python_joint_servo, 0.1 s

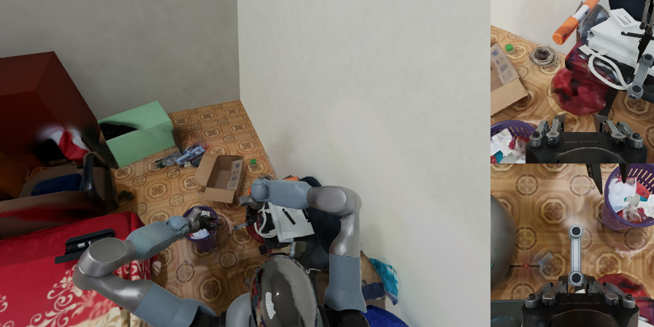R joints -119 -82 74 83 72 -23 -45, 484 41 591, -5 20 -98, 97 23 0, 23. L joints 105 37 -45 -108 -93 5 12, 507 205 582, 43 -49 -76, -75 -66 0, 43. Camera -67 77 1722, 65 -3 -76, -5 -100 -1
right.servo_j([-2.085, -1.433, 1.288, 1.441, 1.254, -0.408, -0.791])
right.gripper.move(0.023)
left.servo_j([1.839, 0.639, -0.791, -1.877, -1.629, 0.091, 0.205])
left.gripper.move(0.043)

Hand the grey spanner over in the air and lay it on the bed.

right.servo_j([-2.088, -1.432, 1.289, 1.437, 1.257, -0.409, -0.794])
right.gripper.move(0.005)
left.servo_j([1.811, 0.700, -0.827, -1.852, -1.520, 0.046, 0.410])
